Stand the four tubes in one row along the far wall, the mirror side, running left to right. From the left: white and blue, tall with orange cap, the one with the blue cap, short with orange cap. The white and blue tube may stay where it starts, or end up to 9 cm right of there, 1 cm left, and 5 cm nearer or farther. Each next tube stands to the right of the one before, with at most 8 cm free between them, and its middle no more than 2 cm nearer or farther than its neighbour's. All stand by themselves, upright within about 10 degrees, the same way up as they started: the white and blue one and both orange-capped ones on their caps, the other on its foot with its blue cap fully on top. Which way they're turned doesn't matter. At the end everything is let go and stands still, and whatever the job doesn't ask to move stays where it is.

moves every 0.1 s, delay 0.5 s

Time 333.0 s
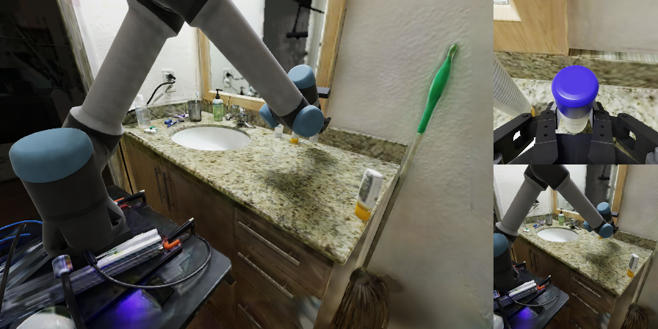C527 R572566457543571556579500439033

hold
hold
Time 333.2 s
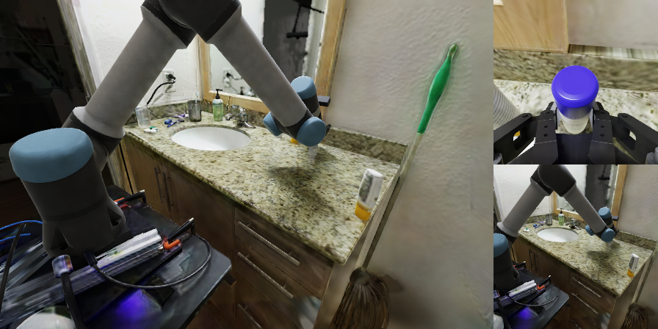C527 R574572461543571556579500439033

R499500500500500500535
R499500500500500500535
R498491498500500500535
R497482497500500500527
R490470488500500500516
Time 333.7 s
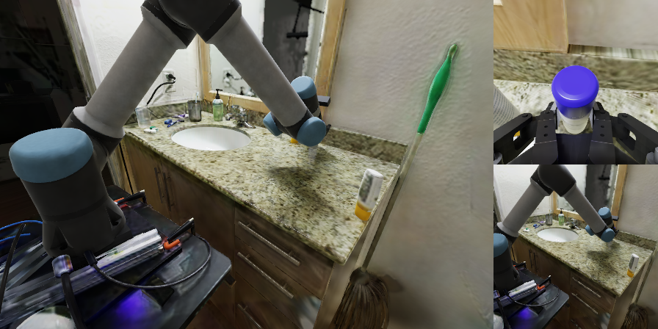C527 R574572460543571556579500439033

R485465479
R481461472
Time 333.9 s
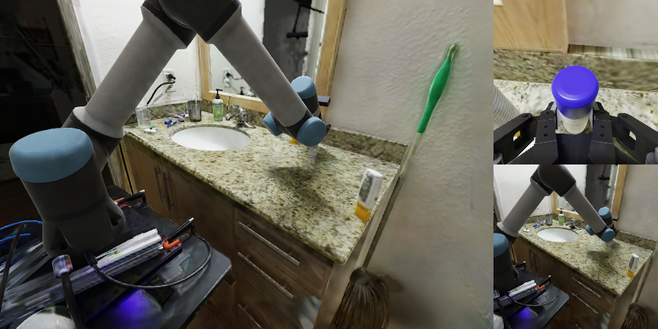C527 R574572460543571556579500439037

R481462472
R488475482
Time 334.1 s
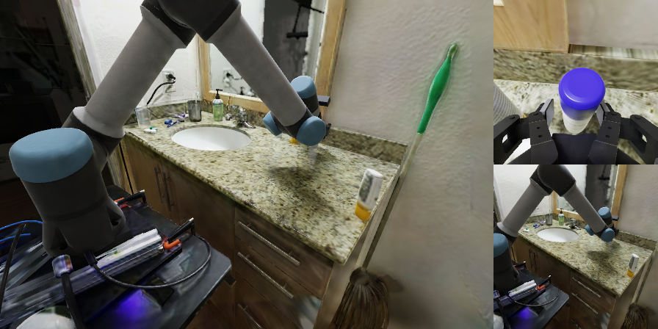C527 R574570460543571556579500439058

R495488492
R501497499
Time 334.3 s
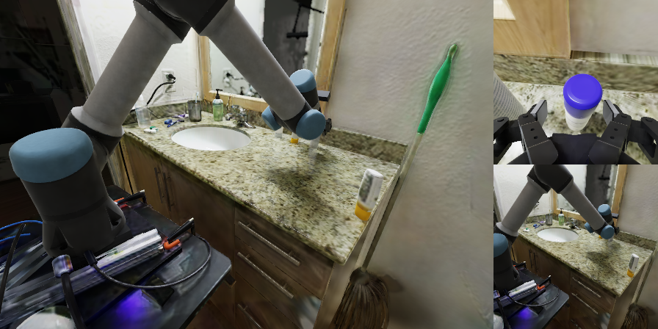C527 R572565458543571556579500439068

R501498499
R501498499
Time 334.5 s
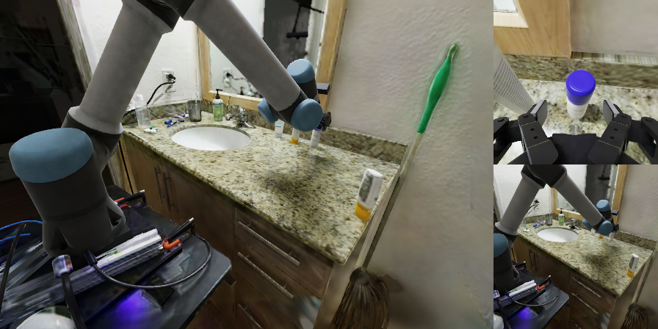C527 R568559453543571556579500439068

hold
hold
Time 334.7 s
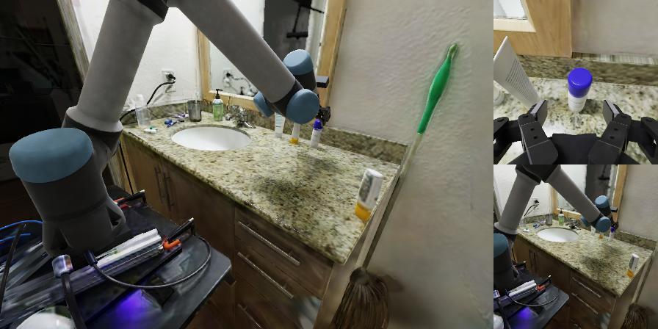C527 R566555450543571556579500439068

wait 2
R503498490500502500500
R509495464500506500500
R515490426500512500500
R517486391500517500500
R511485366500521500500
R500486354500523500500
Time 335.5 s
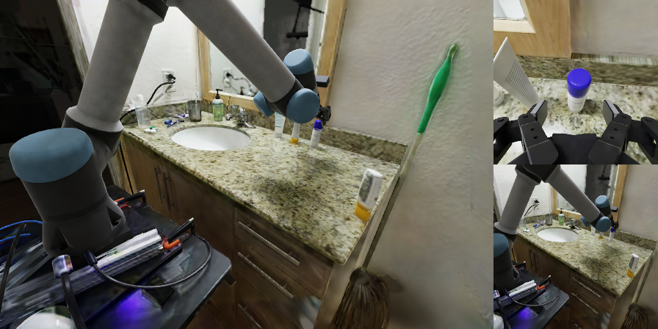C527 R566554450543571556579500439068

R486488352500524499500
R474491361500524499500
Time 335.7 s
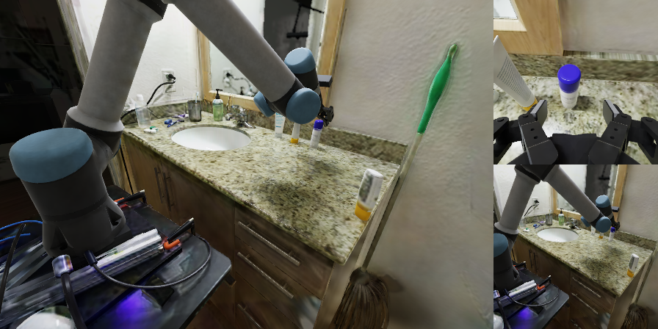C527 R568553442545571554576500435068

R466495377500523500500
R464498400500520500500
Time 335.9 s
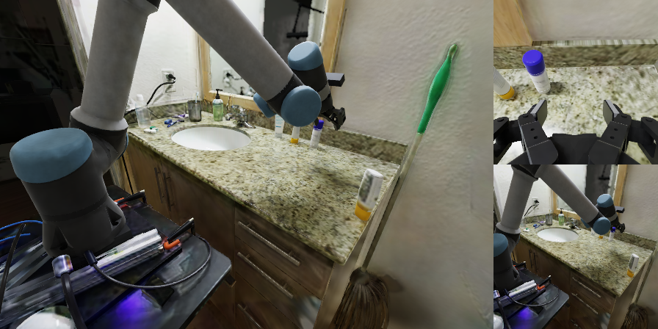C527 R571550421551571548568500427068

R467500426500516500500
R477501455500510500500
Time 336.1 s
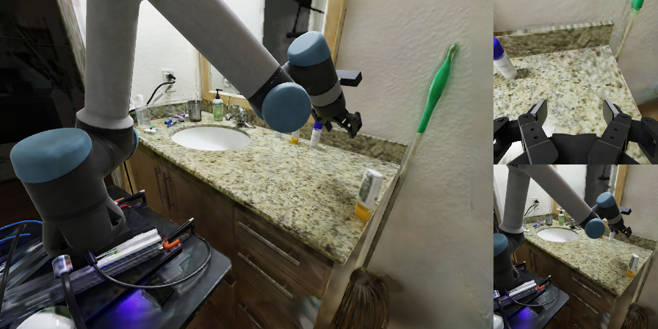C527 R571548394558571540557500418068

R489501481500504500500
R497501496
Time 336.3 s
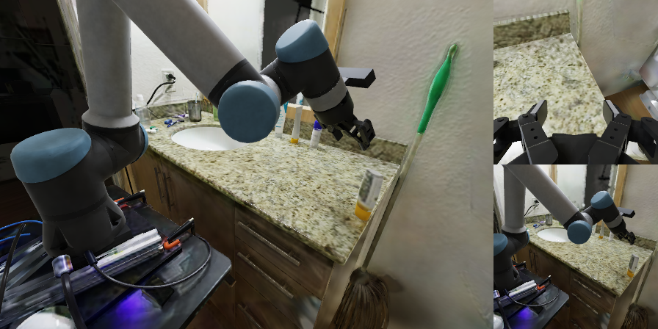C527 R566546369564571531543500410068

R499502501
hold
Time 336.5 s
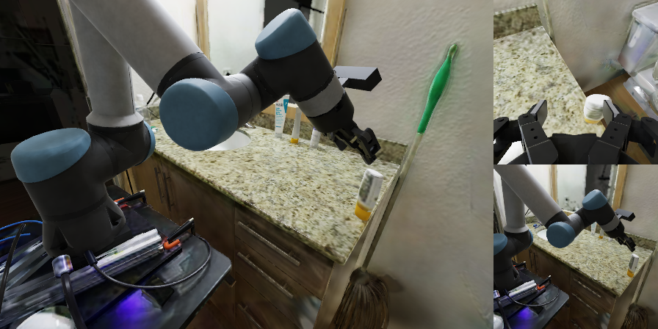C527 R559546351567571522532500405068

R500502500
R500502500
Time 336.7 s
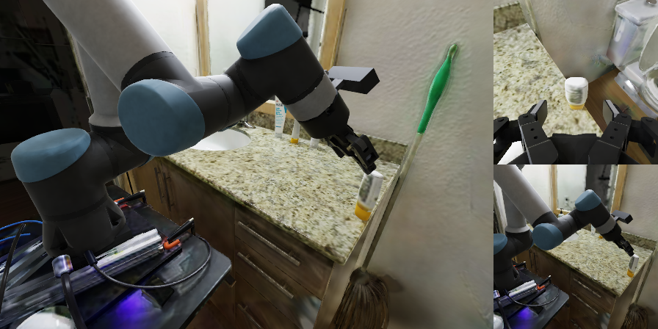C527 R555546344568571518526500404068

hold
hold
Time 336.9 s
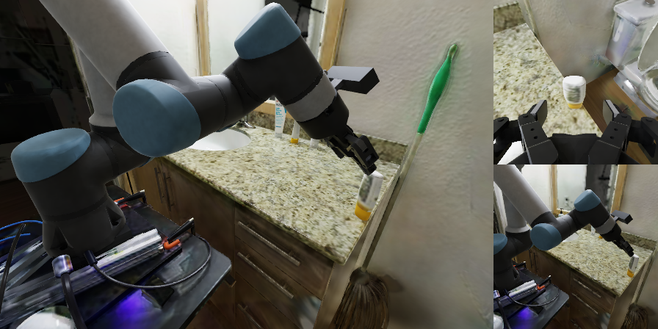C527 R555546343568571518526499404068

hold
R505506501
R519518503500501500500
R535535507500502500500
R543547512500503500500
R540550515
R528537512
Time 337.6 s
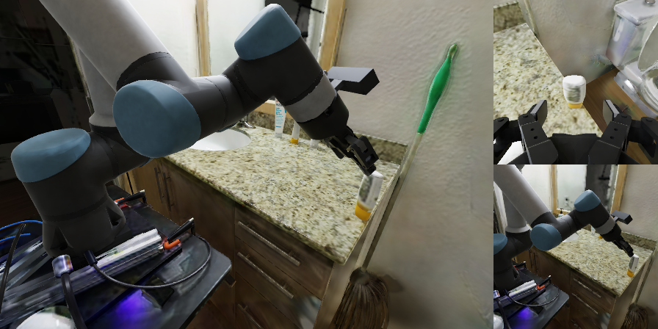C527 R555546343568571518526500404068

R514518507
R504503502
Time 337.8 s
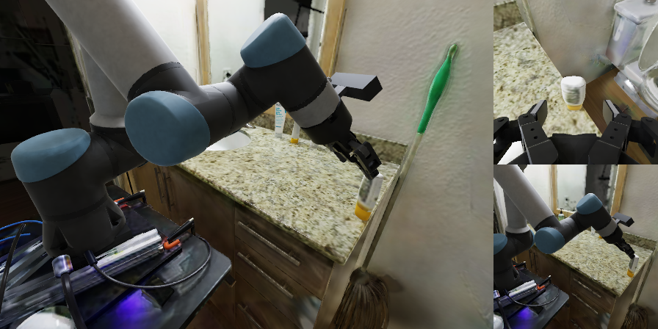C527 R559550344568571518526500403068

hold
hold
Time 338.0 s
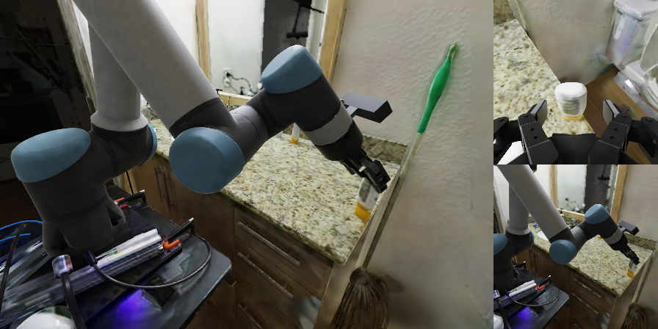C527 R567559346569571517524500403068

hold
hold
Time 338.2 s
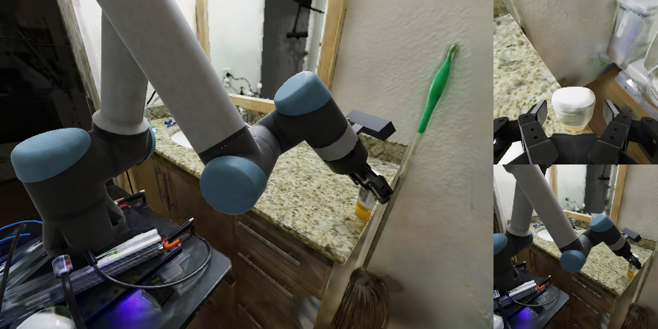C527 R571566348569571516523500403068

R501499501500501500460
R501499501500501500460
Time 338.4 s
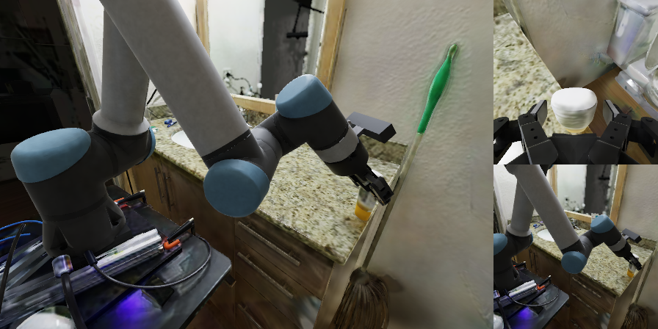C527 R572566348569571516523500403068

R500499500500500500460
R500499500500500500460
R500500500500500500460
R500500500500501500460
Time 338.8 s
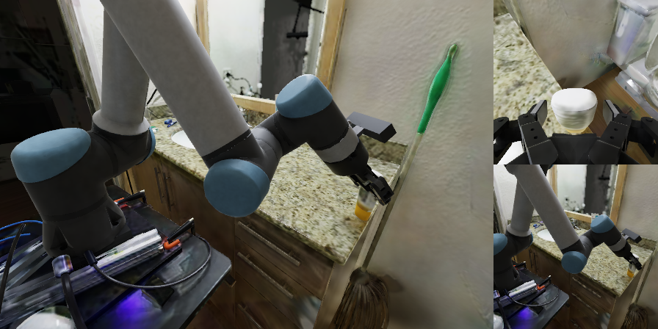C527 R572566348569571516523500403067

R500491501500500500460
R500482502
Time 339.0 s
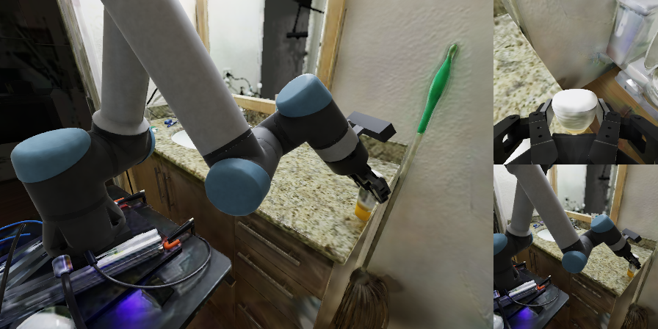C527 R572566348569571516523500403047

R502474510
R503472516
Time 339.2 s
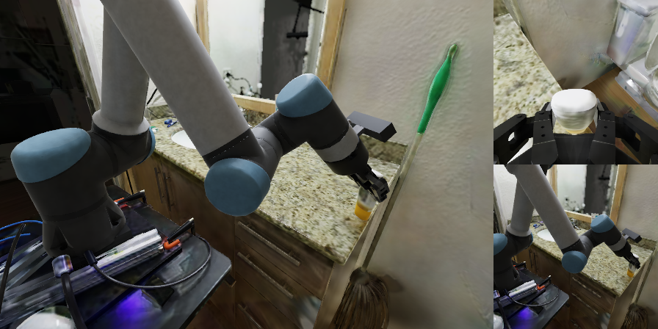C527 R572566348569571516523500403042

R504471521
R504470521
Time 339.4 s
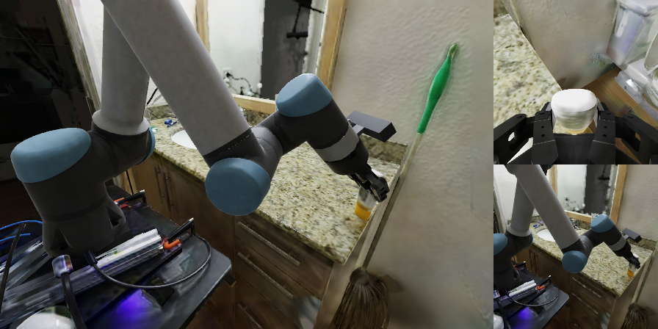C527 R572566348569571516523500403042

R503481514
R501491506
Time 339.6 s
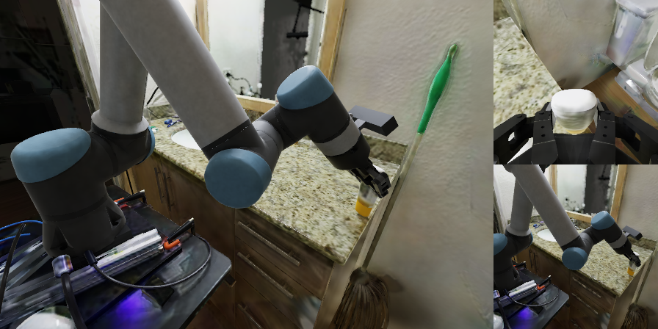C527 R572562349569571516523500403042

hold
hold
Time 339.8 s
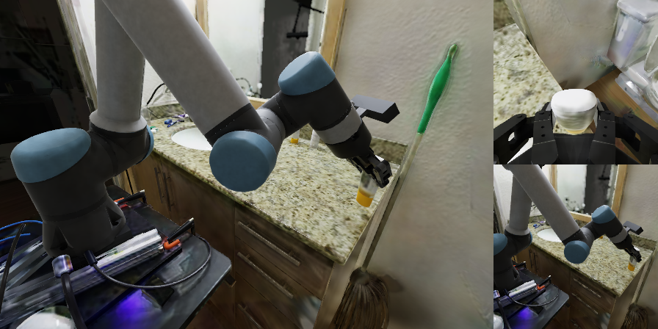C527 R573557352569571516523500403042

hold
hold
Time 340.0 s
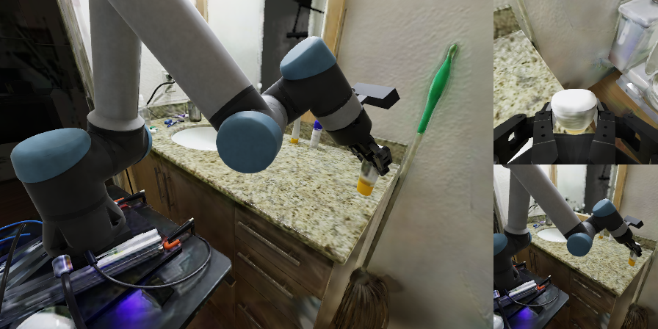C527 R573552355569571516523500403042

R505500510500496500490
R517502537499486501490
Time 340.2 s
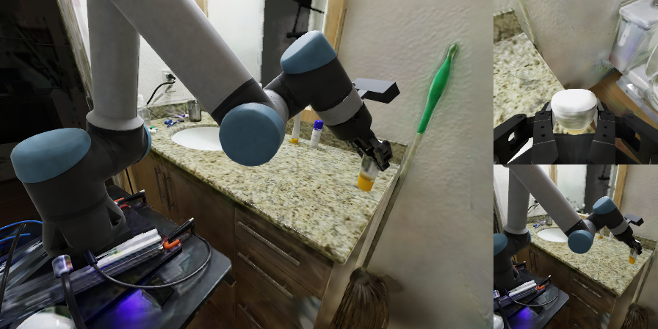C527 R573551356569571516523500403042

R531504575499472502490
R537506611498460503490
R533507635499454502490
R522506645500452500490
R508506638502456499490
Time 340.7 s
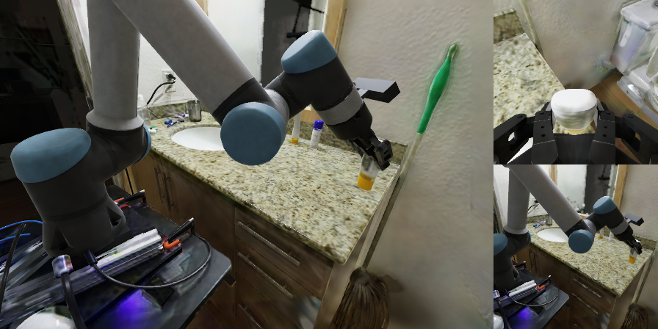C527 R575551358568571518526500403042

R498505616503464499490
R495504577502477500490
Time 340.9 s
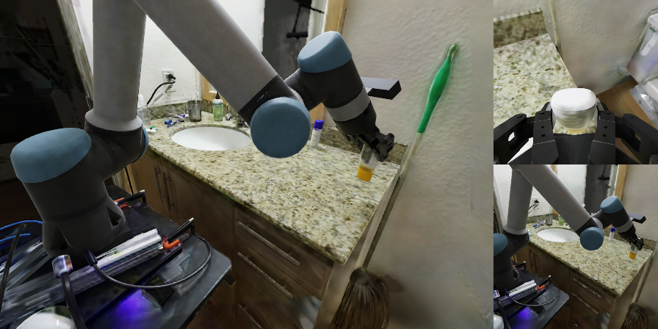C527 R581551373563572530544499410042

R496504535501490500490
R498504509
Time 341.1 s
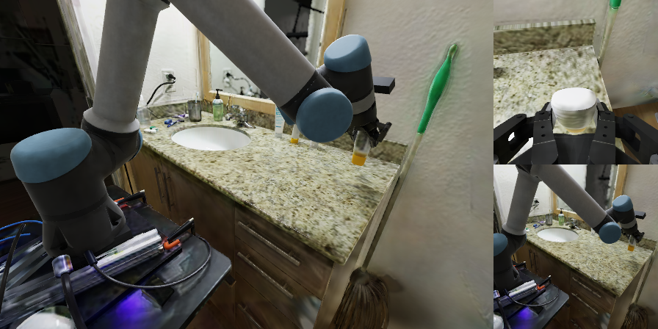C527 R587552398550573546568499427042

R499503501
R500503501
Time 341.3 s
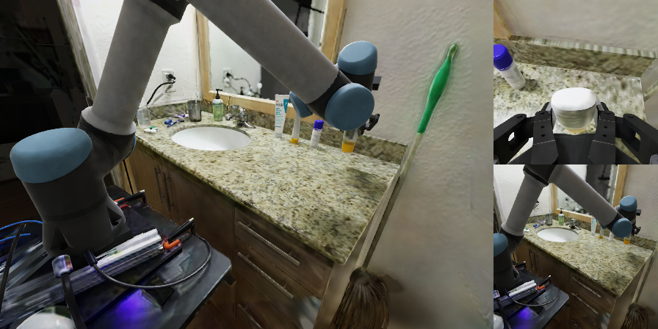C527 R588552423536572559586499448042

R500503501
R500502501
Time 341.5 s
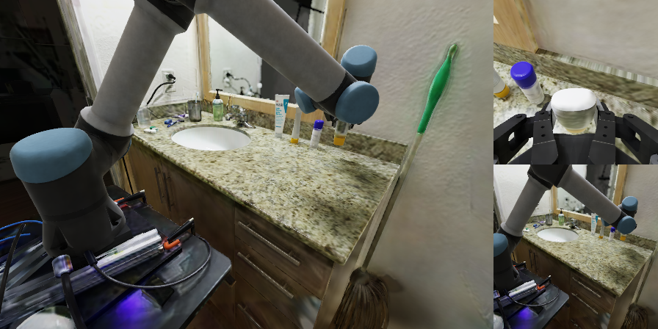C527 R587553436528571565592500460042

hold
hold
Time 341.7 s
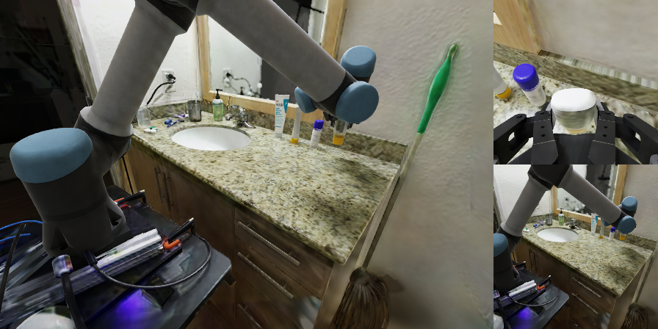C527 R587553437528571565592499461042

R505513510
R512536528
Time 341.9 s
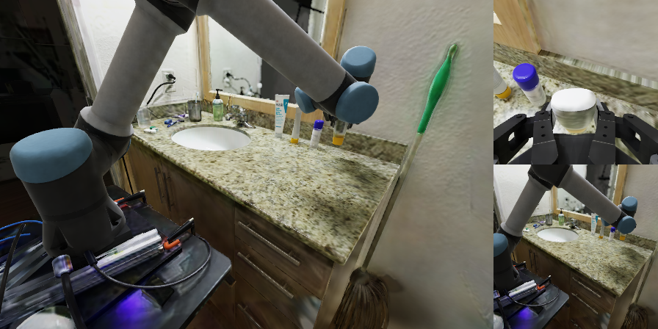C527 R587553437528571565592500461042

R514546535
R508530523
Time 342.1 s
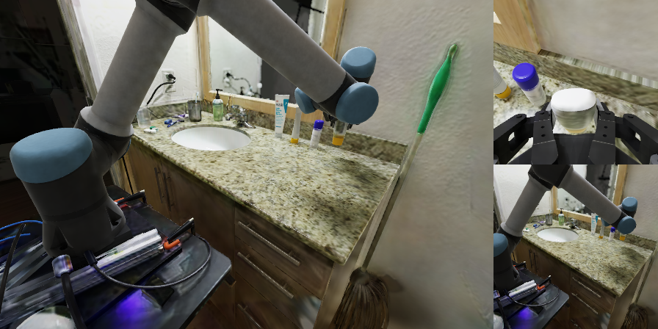C527 R587553437528571565592500461042

R502509507
hold
hold
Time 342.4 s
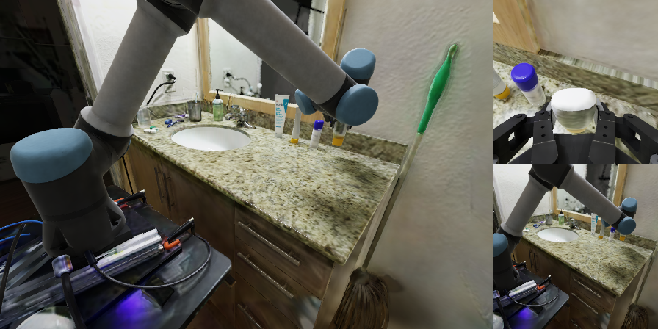C527 R588556439528571565592500461042

hold
R500499500500500500526
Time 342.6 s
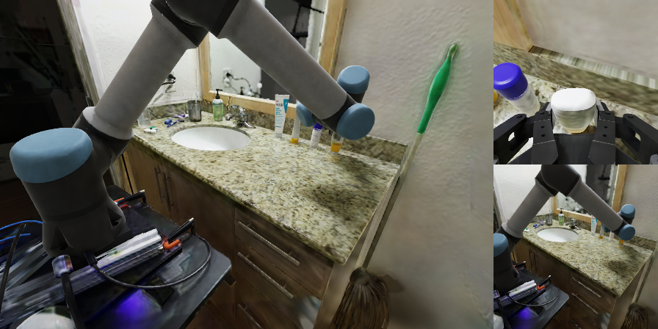C527 R590565445528571565592500461042

R500499500500500500526
R499490497500500500526
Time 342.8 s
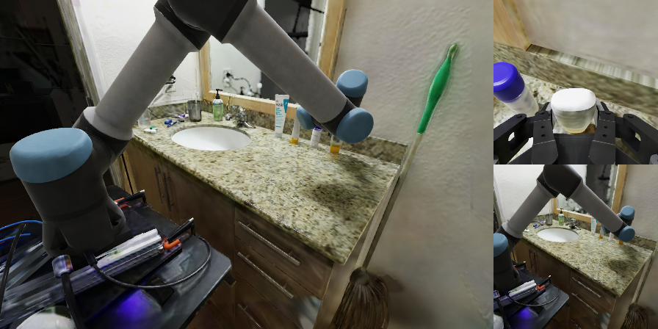C527 R590566446527571565592500461042

R498481494500500500520
R494470484500500500509
R490465476
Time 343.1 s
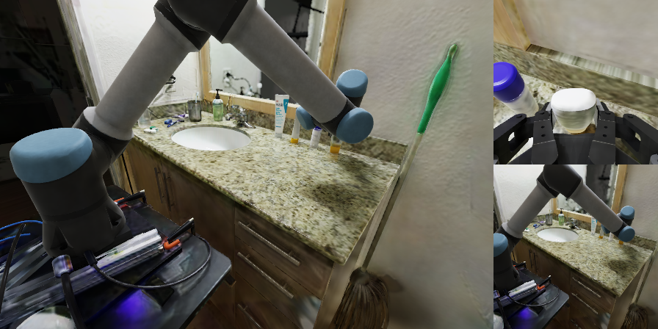C527 R590566446528571565592500461042

R488461469
R488461469
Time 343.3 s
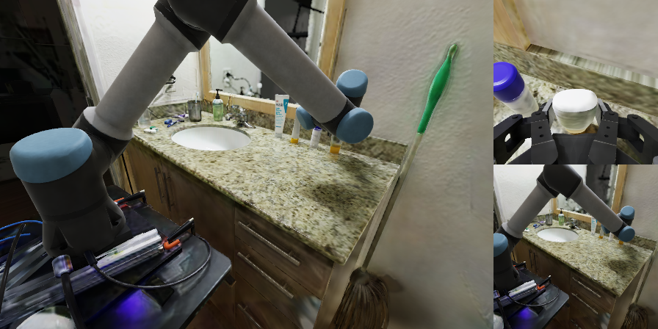C527 R590566446527571565592500461053

R488462469
R487462469
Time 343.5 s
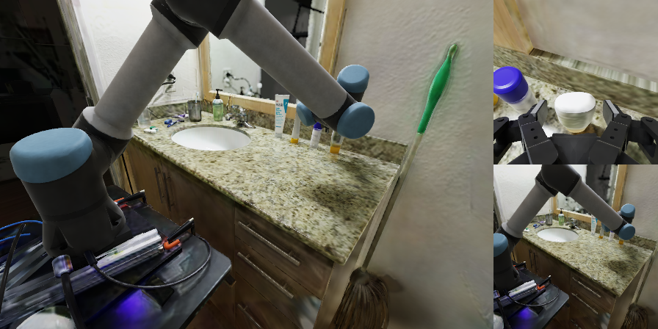C527 R590562445527571565592500461068

R492476480
R497489490
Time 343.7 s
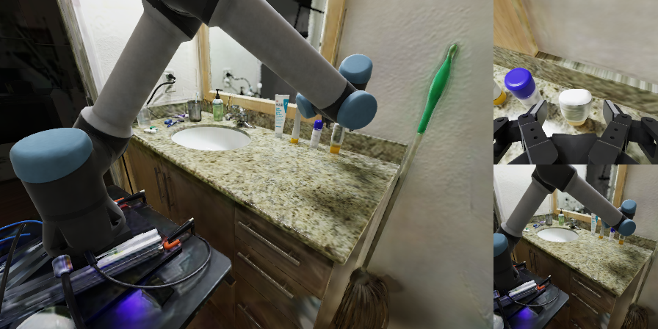C527 R588555441527571565592500461068

hold
hold
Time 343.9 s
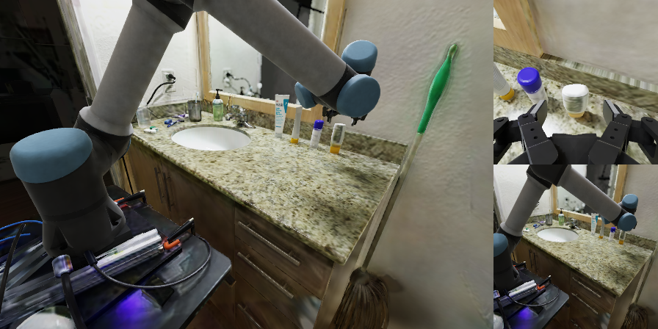C527 R586548435527571565592500461068

hold
hold
